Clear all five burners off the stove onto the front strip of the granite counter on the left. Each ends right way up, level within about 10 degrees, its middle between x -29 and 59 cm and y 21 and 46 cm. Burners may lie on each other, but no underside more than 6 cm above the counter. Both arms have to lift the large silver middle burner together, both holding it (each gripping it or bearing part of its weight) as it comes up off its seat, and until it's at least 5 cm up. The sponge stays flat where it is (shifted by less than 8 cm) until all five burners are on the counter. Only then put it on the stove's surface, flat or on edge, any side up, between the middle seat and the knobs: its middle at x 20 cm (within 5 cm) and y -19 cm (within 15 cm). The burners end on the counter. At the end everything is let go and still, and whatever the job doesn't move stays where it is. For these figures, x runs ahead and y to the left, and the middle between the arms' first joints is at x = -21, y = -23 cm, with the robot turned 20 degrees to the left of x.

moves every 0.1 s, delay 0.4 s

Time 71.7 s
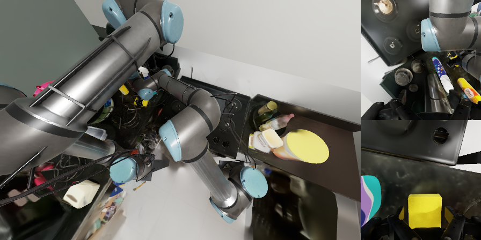C568 R413680365483599504476500403083 L457598393480594528419500441087

R500505500500500500495
R500503500500500500465
R500502500500500500465
R500501500500500500469
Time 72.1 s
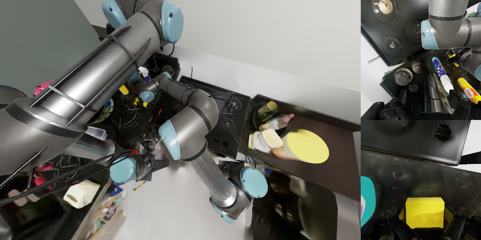C568 R413685365483599504476500403083 L457598393480594528419500441087

R500500500500500500470
R500500500499500500485
R500500500500500500484
R500500500500500500484
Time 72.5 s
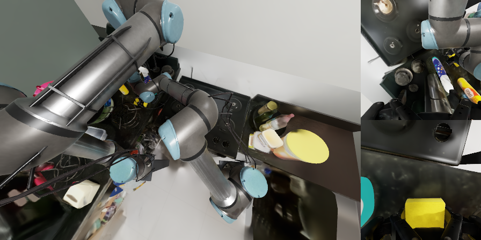C568 R413685365483599504477500403071 L457598393480594528419500441087

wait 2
R501490502
R502482503
R518473499
R534464494
R559469484
R578477475
R591484468
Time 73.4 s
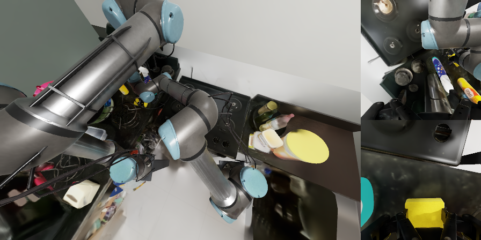C568 R413685365484599503477499403064 L457598393480594528419500441087

R599490464
R603495461
R605498460
R606503461500501500490
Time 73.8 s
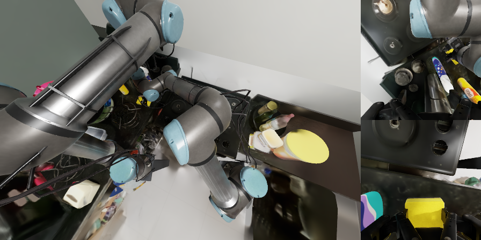C568 R425678362483599503477499403064 L457597393480594528419500441087

R607507461500502500490
R607513463500504500490
R606517464500505500490
R606521465500505500490
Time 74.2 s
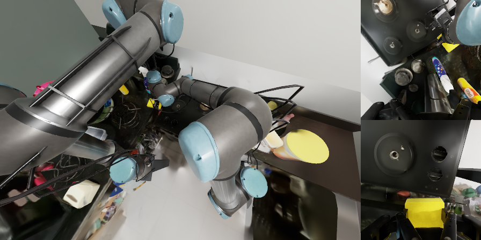C568 R449677354483599503477499403064 L457597393480594528419500441087

R605523466500506500490
R605524466500506500490
R605525466500506500490
R604526466501506500490
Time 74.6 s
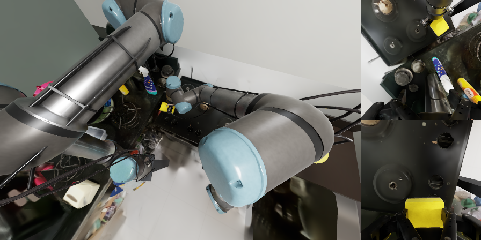C568 R475680345484599503474499403064 L457597393480594528419500441087

R604526466501506500490
R604526466501506500490
R604526466500506500490
R602529467500506500490
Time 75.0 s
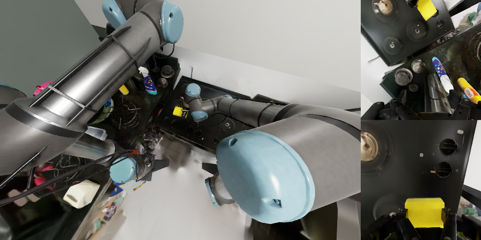C568 R500686338484599504469499405064 L457597393480594528419500441087

R600531468500506500490
R586541472500505500490
R572549476501504500490
R550552482
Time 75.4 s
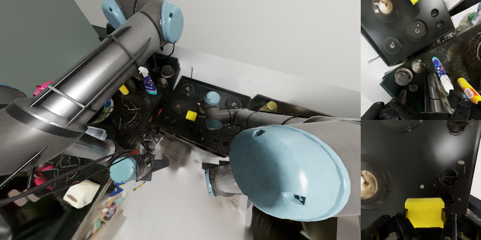C568 R526692330484599505465499406064 L457597393480594528419500441087

R532552488
R518541492
R509531496
R504520497
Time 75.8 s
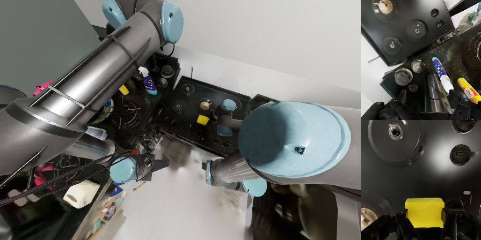C568 R548701324484599506461499408064 L457597393480594528419500441087

R502511498
R501506499
R501503499
hold
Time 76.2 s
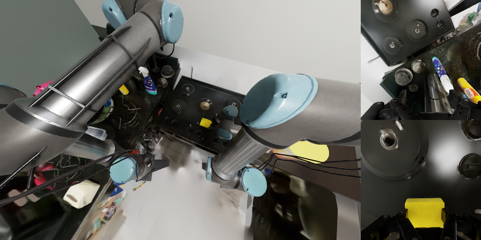C568 R553712322484599506460500408064 L457597393480594528419500441087

hold
hold
R500499500500500500524
R500499500500500500524
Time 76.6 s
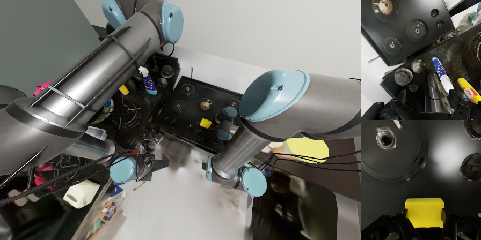C568 R554714322484599507460500408064 L457597393480594528419500441087

R500498500500500500524
R500497500500500500524
R500491500500500500515
R500484500
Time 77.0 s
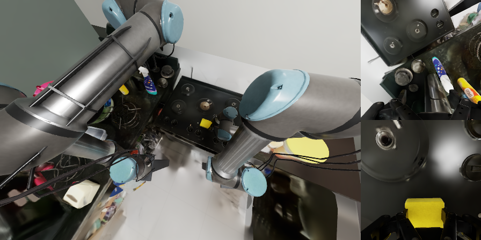C568 R554714322484599507460500408064 L457597393480594528419500441087

R500469501
R500455501
R502437505
R504423510
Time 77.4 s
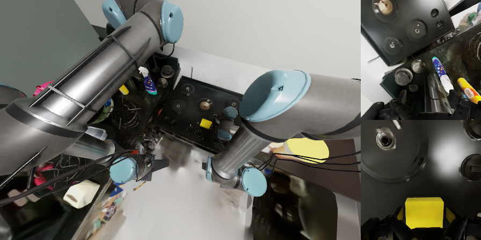C568 R554714321484599506460500409087 L457597393480594528419500441087

R506421514
R507422517
R507435516
R506448514
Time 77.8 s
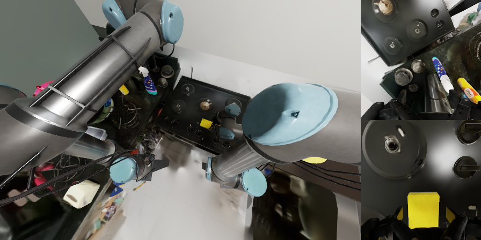C568 R554704322484599506460499409087 L457597393480594528419500441087

R504465510
R503478506
R502487504
R501493502
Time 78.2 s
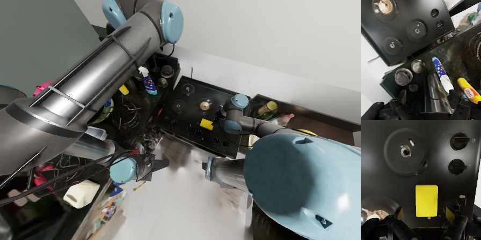C568 R555686325484599506460499409087 L457597393480594528419500441087

R500496502
R500497501
R500498501
hold
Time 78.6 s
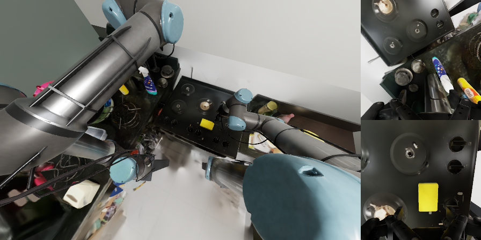C568 R556680327484599506460499409087 L457597393480594528419500441087

hold
hold
hold
hold
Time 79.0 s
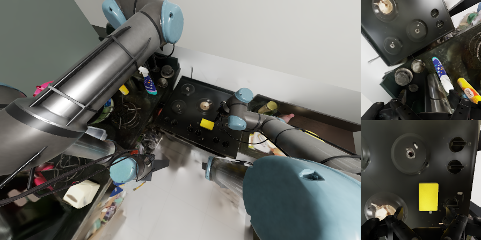C568 R556679327484599506460500409087 L457597393480594528419500441087

hold
hold
hold
hold
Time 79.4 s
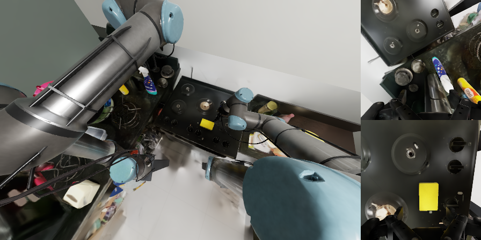C568 R556679327484599506460500409087 L457597393480594528419500441087

hold
hold
hold
hold
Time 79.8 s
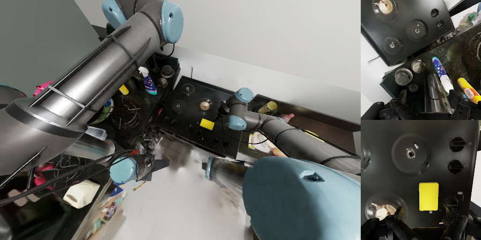C568 R556679327484599507460500409087 L457597393480594528419500441087

hold
hold
hold
hold
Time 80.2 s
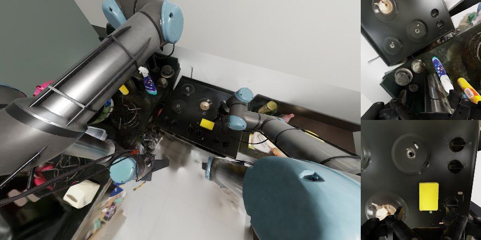C568 R556679327484599507460500409087 L457597393480594528419500441087

done
